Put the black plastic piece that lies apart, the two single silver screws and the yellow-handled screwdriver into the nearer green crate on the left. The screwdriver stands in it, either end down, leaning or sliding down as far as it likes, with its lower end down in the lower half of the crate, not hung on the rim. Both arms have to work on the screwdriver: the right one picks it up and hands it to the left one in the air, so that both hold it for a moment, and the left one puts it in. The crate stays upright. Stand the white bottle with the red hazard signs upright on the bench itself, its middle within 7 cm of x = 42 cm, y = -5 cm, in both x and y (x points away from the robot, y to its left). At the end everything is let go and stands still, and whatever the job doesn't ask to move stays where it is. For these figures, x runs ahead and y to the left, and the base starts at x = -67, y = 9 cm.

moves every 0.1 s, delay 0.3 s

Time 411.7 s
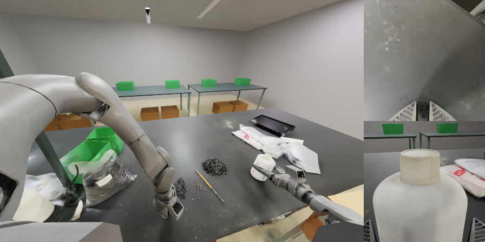C529 R636654366494536593600499507119e586606224 L484677307499600500432499427013e444519322 E500530

hold
hold
hold
hold
L500501500
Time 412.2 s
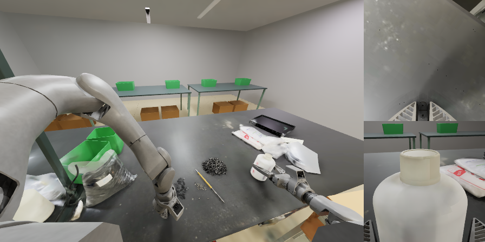C529 R636654366494536593600499507119e586606224 L484677307499600500432499427013e444520323 E500530

hold
L500502500
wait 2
L500500502
L500500502
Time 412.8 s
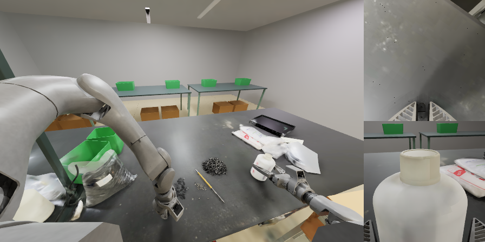C529 R636654366494536593600499507119e586606224 L484678306499600500432499427013e444520323 E500530

hold
hold
L500501501
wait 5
L500501500500500500496
hold
hold
L500499499
hold
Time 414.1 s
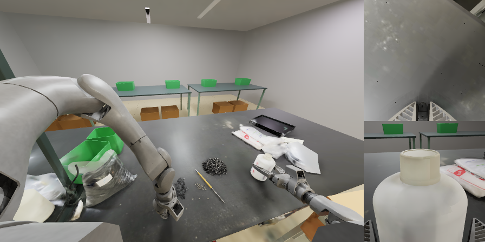C529 R636654366494536593600499507119e586606224 L484678307499600500432499427008e444520323 E500530

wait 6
R500500500500501500492
R500500500500501500492
R500501500500500500484
R501501499500500500484
R501501499500500500484
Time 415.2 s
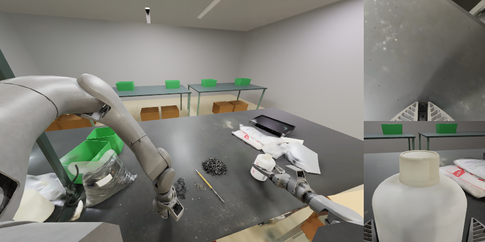C529 R636653366494536593600499507110e586606224 L484678306499600500432499427008e444520323 E500530

R501501499500500500484
R501501499500500500492
R501501499500500500492
R501501499500500500492
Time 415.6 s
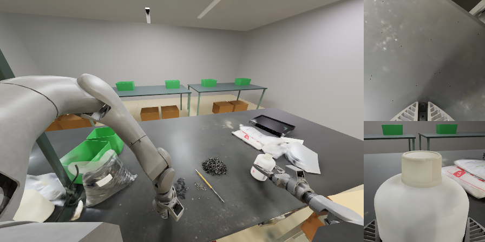C529 R636653366494535593600499507107e586606224 L484678306499600500432499427008e444520323 E500530

hold
R501495500 L500494500
R501489500 L500487500
R501480500 L499481501
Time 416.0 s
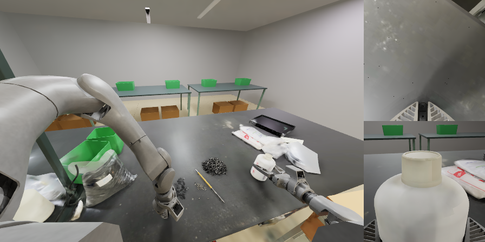C529 R636653366494535593600499507107e586606224 L484678306499600500432499427008e444519322 E500530

R502472500 L498477500
R501470500 L499475501
R501471500 L499475501
R501481500 L498485501
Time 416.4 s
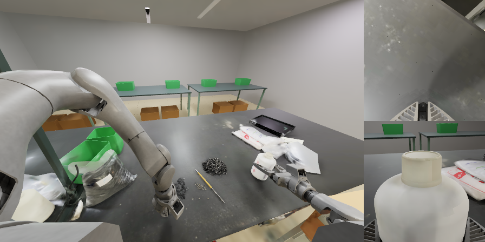C529 R636648366494536593600500507107e586605223 L484671306499600500432499427008e442514321 E500530

R501491501 L498495501
R501496500
R501495501 L498500499
R501495501
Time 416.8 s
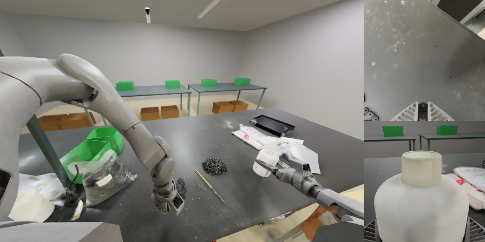C529 R635642366494536593600499507107e587604221 L484665307499600501432500427008e441508320 E500530

R501495501
R501496500
R501497500
hold
hold
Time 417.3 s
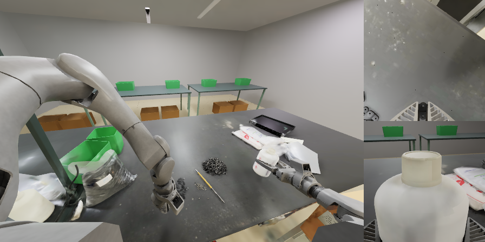C529 R636641366494536593600499507107e588604221 L484665307499600500432499427008e440508320 E500530

hold
R498488501 L493492505500497500500
R496478501 L486484511500494501500
R485478503499498500490 L481481516500492501500
R474484505499497500490 L478482519500491501500
R467492507500496500490 L477481521501490501500
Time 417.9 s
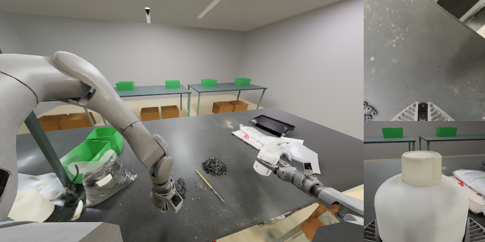C529 R635636367494535594600499507107e588604220 L480662308498600500435498424008e438505318 E500530

R462500507500495501490 L477481522501489501500
R463503507499495501490 L477481522501489501500
R464503507499496500490 L477481523501489501500
R464503507499496500490 L477481523501490502500
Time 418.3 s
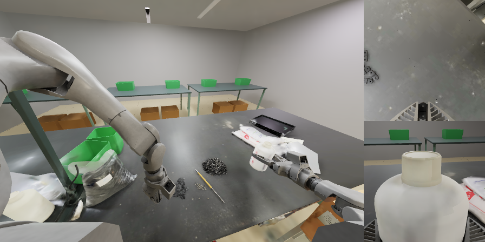C529 R624631369489535593599499512106e587604219 L470655315495600500446497416008e430498313 E500530

R464502507499496500490 L477481523501490502500
R465502507500496500490 L477482522501489501500e481491485
R464501508500496500490 L477482523501489501500e481492485
R464500509500496500490 L476482524501490501500
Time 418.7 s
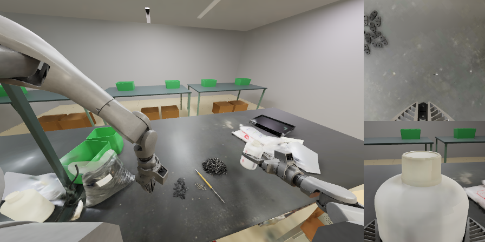C529 R609632372483536592598499518106e585604218 L460648323492600499458496409008e422492308 E500530

R463499510500495500490 L475481524502490502500
R464500509500495500490 L476481524502490502500
R465500509500496500490 L475482523501489502500
R465499509500496500490 L474482523501489502500
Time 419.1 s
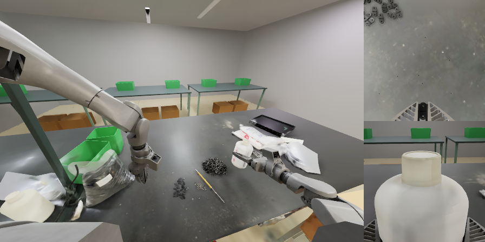C529 R595632375478536591597500524106e583605219 L450641330490599498472495404008e417489302 E500530

R464499510500496500490 L475481522501489501500
R464499510500496500490 L476481522501490501500
R464499510500495500490 L477482523501490502500
R465499510500495499490 L476482522501490502500
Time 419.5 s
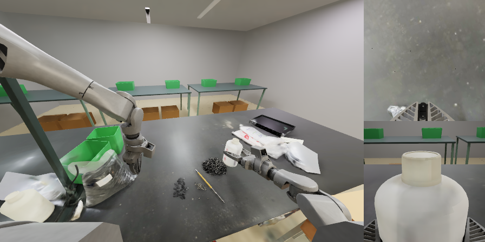C529 R581633378472536589595500530106e581606221 L439634338487599497486495401008e415485298 E500530

R465499510500496499490 L475482521501489502500e494500495
R465498510501496500490 L474482522501489502500e494501496
R465498510501496500490 L473483522501489502500
R465499510500496500490 L473484520501490502500
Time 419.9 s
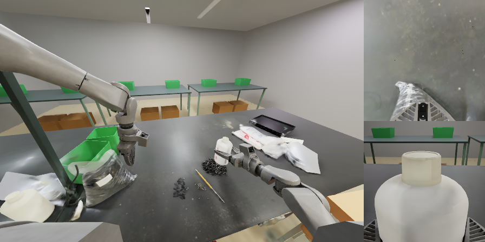C529 R566633381467536587593500536106e580607224 L429627346485599495500496400008e413484296 E500530

R464499509500496500490 L472483521501490502500
R465498510500496500490 L471483521502490502500
R465499510500496500490 L471484521502490502500
R466500511500496499490 L471485519501490502500
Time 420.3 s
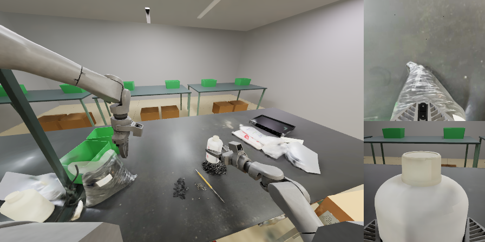C529 R552632384461536585591500541106e578608228 L419621353483598493516496401008e413484295 E500530

R465500510500495500490 L470487519501490503500
R465499510500496500490 L468490516502491503500
R465499510500496500490 L467491514502491502500
R465498511500496500490 L466493513502491502500
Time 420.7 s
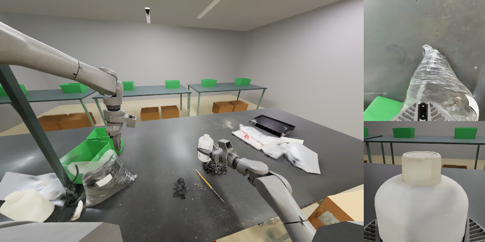C529 R537633387456536582588500547106e575610233 L407614360481598493530499405008e413484296 E500530

R465499511501496500490 L466494513502491502500
R464498511501496500490 L465496510502491502500
R464498511501496500490 L465497509503491502500
R465498511500496500490 L464499508503492501500
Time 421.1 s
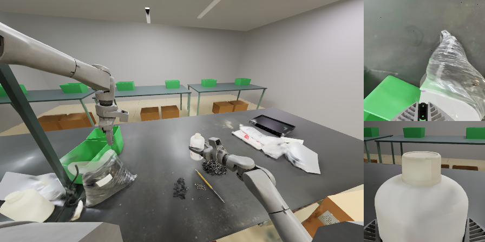C529 R523633390451536580585500552106e572610239 L394611365479598493542502409008e414485298 E500530

R465501511500495499490 L463500507503492501500
R470510510500496499490 L463502505503492502500
R474519508501497500490 L464503504502492502500
R484528505 L463504503503493502500
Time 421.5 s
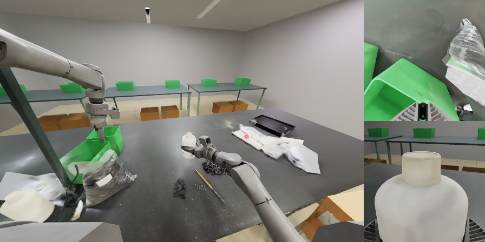C529 R509633393446536576582500557106e569611244 L379610369478597494552507415008e412488299 E500530

R492532503 L463505502503494502500e489514500
R497531502 L465505502503494501500
R497524501 L471507499502494500500
R497519501 L477505500502496501500
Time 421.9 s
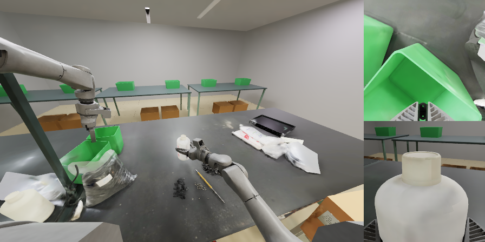C529 R503644395445536575580500559106e566611247 L365610370475597496560512421008e410492299 E500530

R497510501 L487503501
R497504501 L489502502501499501500
R497501501 L488502502501498501500
R496501501 L488502502
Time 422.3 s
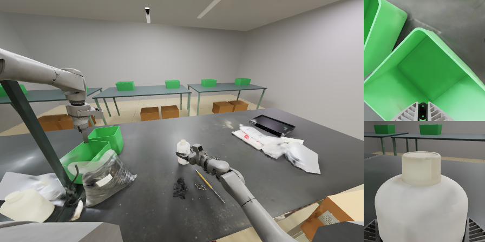C529 R503652395445536575581500559106e566611247 L356612369475597497565514425008e408496300 E500530

R496501501 L490502502501499500500
R497501500 L492502502501499500500
R497502500 L494502501
R497502500 L495501501501499501500
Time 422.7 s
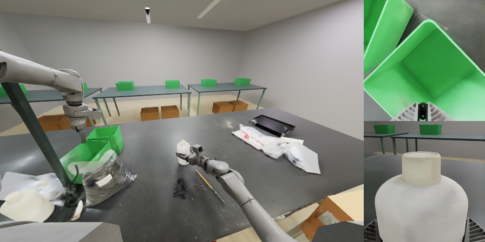C529 R503653395445535575581500559106e565611248 L352612370475597497567515427008e407498300 E500530

R497503499 L495501501
R497503499 L495501501
R497503499 L494501501501499500500
R497503499 L496501501
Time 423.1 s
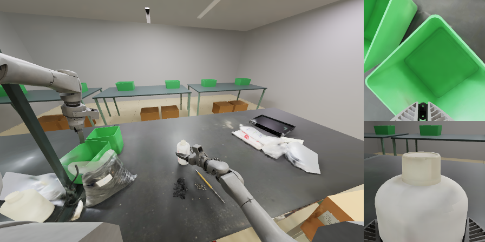C529 R503653396445535576581500559106e565611248 L350613370474597498568516428008e407498300 E500530

R497503499
R498503499 L500500502
R498503499 L500500502
R499503499 L500500502
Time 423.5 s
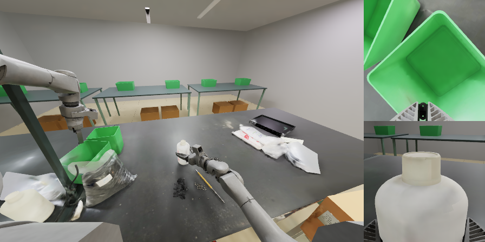C529 R503653396445535576581499559106e565611248 L348613369474597498568517429008e407499300 E500530

R499503499
R499503499
R500502499
R500502499499500500516 L499508499501497500500
R500502499499500500516 L498517498502494500500
R501501497499500500512 L495527493502489500500
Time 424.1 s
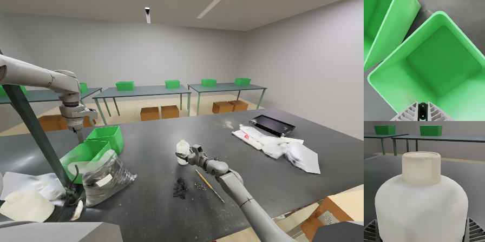C529 R502653396444535576580499559106e565611248 L348613370474597498568517429008e406500301 E500530

R503498495 L494532491502487500500
R510495487 L492535489502486500500
R517494480 L492536488502486500500
R520492474 L492537487502487501500
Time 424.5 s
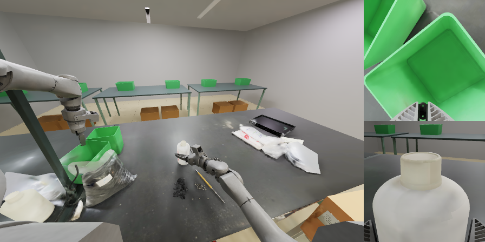C529 R502653395444535575580499560119e566611246 L348621370475597500576520438008e406504302 E500530

R521493471 L492537487501488501500
R522493471 L493537487501490500500
R522493471 L493536487501492500500e497525503
R524493474498500498500 L494536487500493500500
